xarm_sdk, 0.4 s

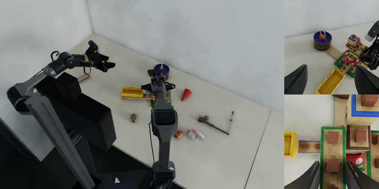R 389 -35 151, 44 25 -86, 50 -87 0, 31. L 280 181 348, 78 -37 -50, -39 -92 8, 57. Camera -346 -411 1176, 51 33 -79, 53 -85 -1
right.set_servo_cartesian([389.5, -35.4, 151.4, 179.7, -30.1, 30.1])
right.set_gripper_position(265)
left.set_servo_cartesian([279.7, 181.1, 348.3, 171.3, -59.4, -15.5])
left.set_gripper_position(493)

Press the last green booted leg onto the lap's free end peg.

right.set_servo_cartesian([389.6, -35.7, 148.0, 179.8, -30.1, 30.1])
right.set_gripper_position(0)
left.set_servo_cartesian([279.7, 181.1, 348.2, 171.3, -59.3, -15.4])
left.set_gripper_position(502)
